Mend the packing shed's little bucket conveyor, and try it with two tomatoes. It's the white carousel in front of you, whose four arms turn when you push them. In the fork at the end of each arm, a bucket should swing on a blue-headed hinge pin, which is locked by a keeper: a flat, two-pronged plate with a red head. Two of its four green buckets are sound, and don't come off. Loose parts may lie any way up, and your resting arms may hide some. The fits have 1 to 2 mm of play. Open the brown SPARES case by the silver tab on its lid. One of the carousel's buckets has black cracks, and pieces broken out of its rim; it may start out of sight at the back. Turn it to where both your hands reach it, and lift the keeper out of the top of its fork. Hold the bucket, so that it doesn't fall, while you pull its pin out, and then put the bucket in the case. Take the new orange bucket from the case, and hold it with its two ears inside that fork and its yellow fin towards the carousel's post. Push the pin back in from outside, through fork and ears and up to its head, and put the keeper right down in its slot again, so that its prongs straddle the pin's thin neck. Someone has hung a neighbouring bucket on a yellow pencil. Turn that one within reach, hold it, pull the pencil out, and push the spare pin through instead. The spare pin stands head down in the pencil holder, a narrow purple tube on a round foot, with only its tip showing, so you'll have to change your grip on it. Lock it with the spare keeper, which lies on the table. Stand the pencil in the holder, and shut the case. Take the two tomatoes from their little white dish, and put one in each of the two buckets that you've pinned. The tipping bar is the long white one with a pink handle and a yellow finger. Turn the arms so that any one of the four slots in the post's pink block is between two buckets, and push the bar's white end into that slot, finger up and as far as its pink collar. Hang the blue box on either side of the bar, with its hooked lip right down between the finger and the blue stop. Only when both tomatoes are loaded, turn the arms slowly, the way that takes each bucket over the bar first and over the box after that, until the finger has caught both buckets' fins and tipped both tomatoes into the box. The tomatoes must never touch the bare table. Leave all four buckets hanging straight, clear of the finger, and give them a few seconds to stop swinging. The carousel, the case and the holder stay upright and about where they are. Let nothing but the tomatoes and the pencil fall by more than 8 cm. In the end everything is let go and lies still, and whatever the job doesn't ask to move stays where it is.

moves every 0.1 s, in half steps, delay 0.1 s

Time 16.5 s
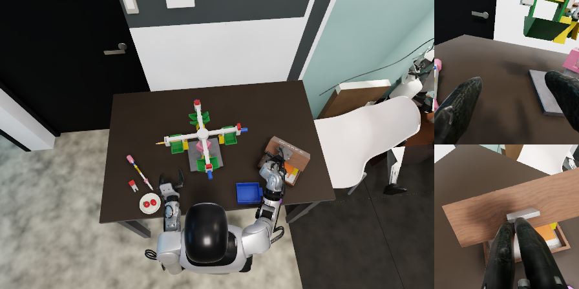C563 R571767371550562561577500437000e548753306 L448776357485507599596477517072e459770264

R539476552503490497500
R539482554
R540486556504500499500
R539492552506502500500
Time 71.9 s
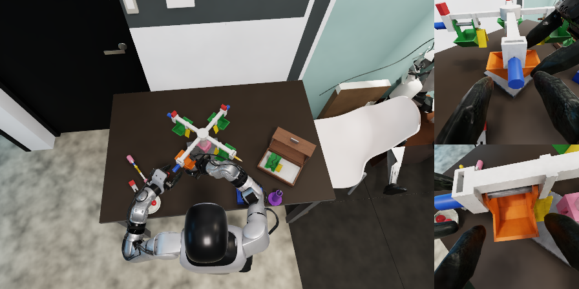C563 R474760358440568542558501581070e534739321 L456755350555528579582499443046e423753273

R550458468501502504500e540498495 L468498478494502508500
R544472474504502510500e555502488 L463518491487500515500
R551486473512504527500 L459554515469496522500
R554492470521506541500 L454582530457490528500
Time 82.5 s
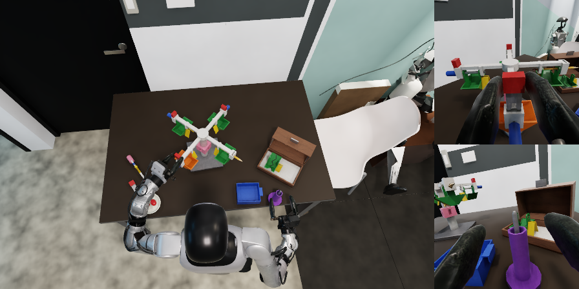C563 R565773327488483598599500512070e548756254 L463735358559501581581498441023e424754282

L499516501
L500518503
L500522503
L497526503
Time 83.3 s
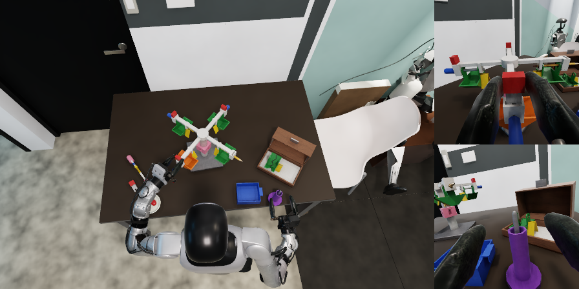C563 R565773327488483598599500512070e548756254 L463738358559498581581499441023e426756280

L499528501
L499528501
L499524501
L499520501
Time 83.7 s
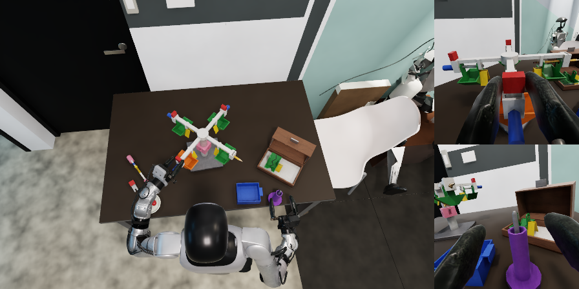C563 R565773327488483598599500512070e548756254 L463741358559499581581499441023e426757279

L500514500
L500510500
L500510500
L500508500
L500508500
L500508500
L500506500
L500504500
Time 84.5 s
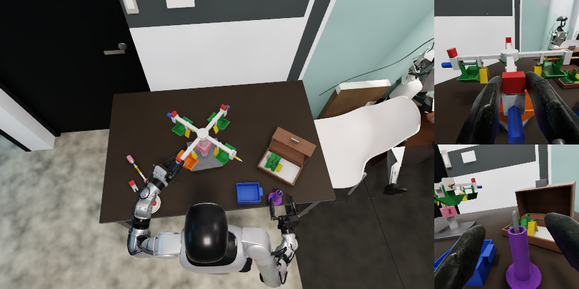C563 R565773327488483598599500512070e548756254 L463743358559499581581498441023e427757278

hold
L500500500
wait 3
R500504500499510499463 L500500500500500500520
R500506497499518499463 L499500499500500500520
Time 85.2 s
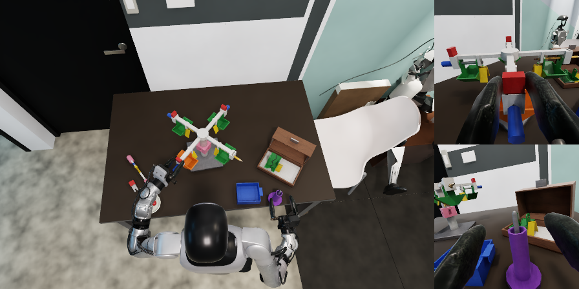C563 R565773327489483598599501511064e547757254 L463743358559500581581498441024e427757278

R496508496499522499476 L499482499500500500517
R494506497499522499494 L500460500
R494504500499514499500 L503448500
R494500500500506497500 L504448499
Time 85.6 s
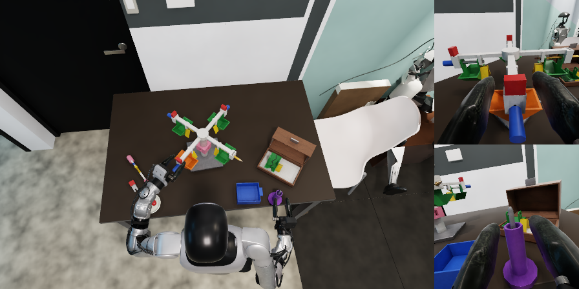C563 R565775327501484599600501499034e544757252 L463741358558502581581499442042e426756279

R496500501 L501466499
L501480499
L500488500
L500488500
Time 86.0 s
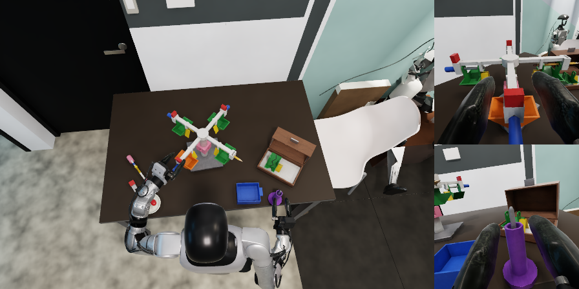C563 R565775327503484599600499497034e543757252 L463737358558502581581498442042e425755281

L500488500
L500488500
L500490500
L500494500
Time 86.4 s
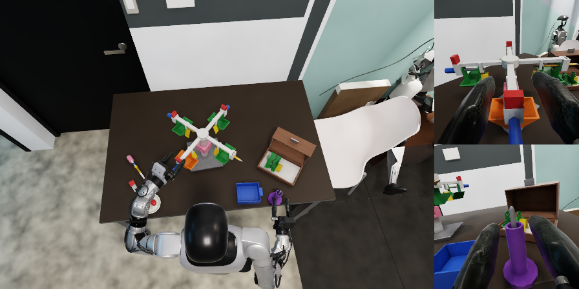C563 R565775327503484599600499497034e543757252 L463737358559501581581498441042e425755282

hold
hold
hold
hold
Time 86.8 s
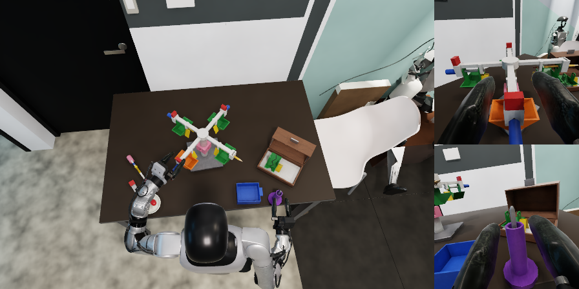C563 R565775327503484599600499497034e543757252 L463736358559501581581498441042e425754282

R501496518
R501492535500500503500
R501492547
R501492547
R501496530
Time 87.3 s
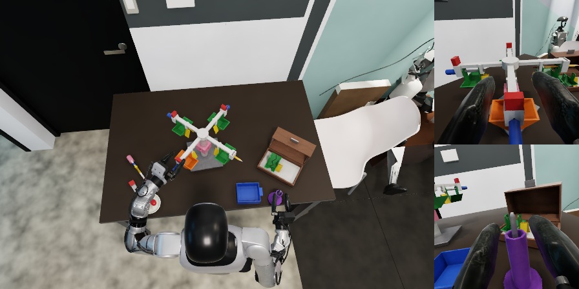C563 R565774333504483599600501497034e544758254 L463736358559501581581498441042e425754282

R500498514
R500498503
R500498503
hold
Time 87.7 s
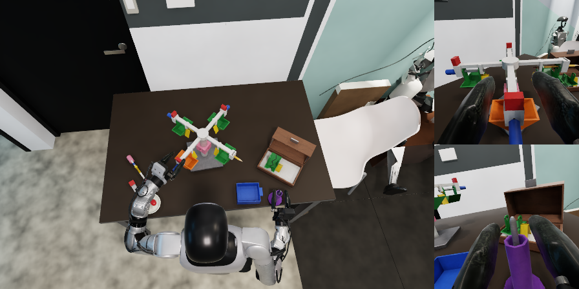C563 R565774335504484599600501496034e545759255 L463736358559501581581498441042e425754282

hold
hold
hold
hold
R500498500500500500466
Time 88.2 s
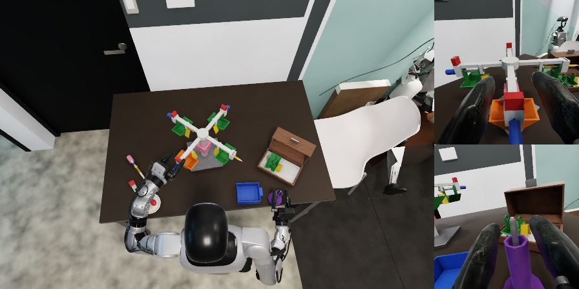C563 R565774335503484599600501497034e545759255 L463736358559501581581498441042e425754282

R500498500500500500465
R499498501501500499479
R500500500500500500493
R500500500500500500493
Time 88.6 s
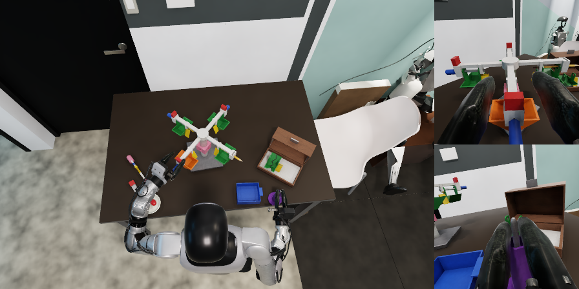C563 R565773335503484599600501497007e545759255 L463736358559501581581498441042e425754282

R501500499500500500493
R500478500
R500456500
R499422501
R499402504
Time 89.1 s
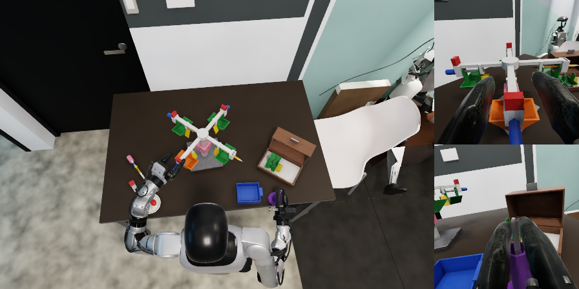C563 R565769335502485599600500497008e546756253 L463736358559501581581498441042e425754282

R500388506
R501386504
R499406504
R497426503501502501493
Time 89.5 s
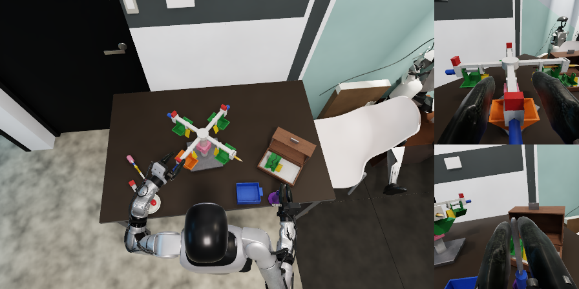C563 R565752335502485599600499498008e552748247 L463736358559501581581498441042e425754282

R479456510490496498493
R460476516479492493493
R423500530471474481493
R398514538468462473493
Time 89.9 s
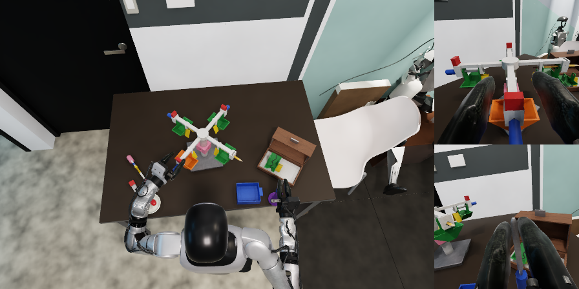C563 R558745338494495600600495505008e559741247 L463736358559501581581498441042e425754282

R379534542467450465493
R372546540467444465493
R371558533460444470493
R372566526454446472493
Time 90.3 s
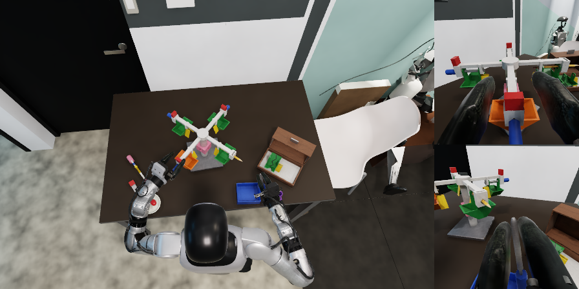C563 R538750344466514593591480536008e567738258 L463736358559501581581498441042e425754282

R374576511445448475493
R376584498440448475493
R379594481443450466493
R382602473450452457493
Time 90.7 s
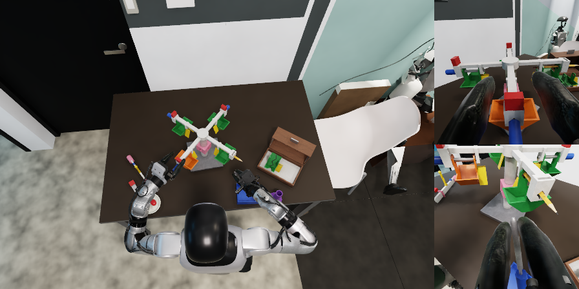C563 R511759347440546565565481573007e570737287 L463736358559501581581498441042e425754282

R385608467453452448493
R390606470457454441493
R403610471456458437493
R413610473454462436493
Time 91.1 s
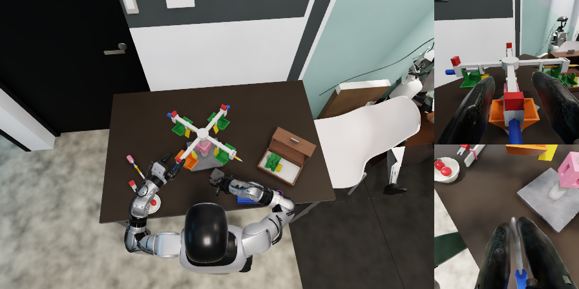C563 R491772342440571536537485592007e556739310 L463736358559501581581498441042e425754282

R435606476460468436493
R451598481467474437493
R476578490480484450493
R487560498488490464493
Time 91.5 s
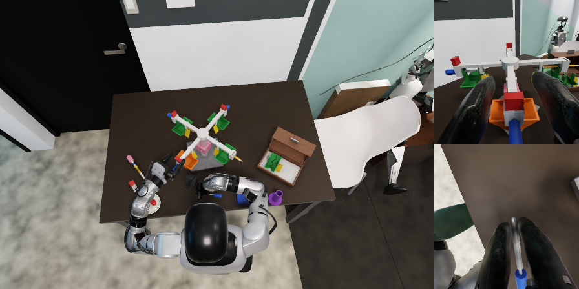C563 R478788335465593505512500599007e532736323 L463736358559501581581498441042e425754282

R498546507496498482493
R496538510502498493493
R497530514
R494524511
